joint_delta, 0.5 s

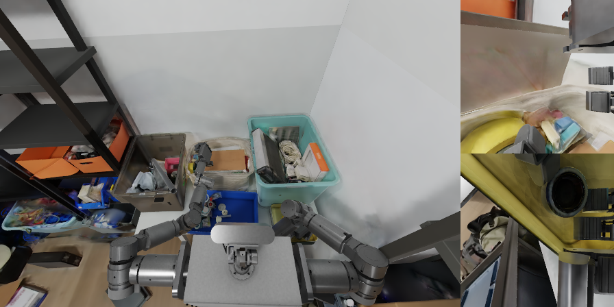R joints -29 123 -59 -65 69 117 140, 271 -354 35, -26 -15 -95, -21 97 -9, 32, tips -59 -69 135, -68 -114 135, -38 -117 124, -6 -90 63. L joints -129 -118 -123 42 -119 -12 50, 733 303 221, 12 78 -61, 95 9 30, 67, tips -58 74 135, -70 148 129, -49 176 130, -11 105 33. Camera -111 8 1214, 66 5 -75, 3 -100 -3

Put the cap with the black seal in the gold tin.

R476501489524489495494518t500505503i498496502m492481512r500500500 L500500500500500500500501t501500500i500499500m500499500r500500500
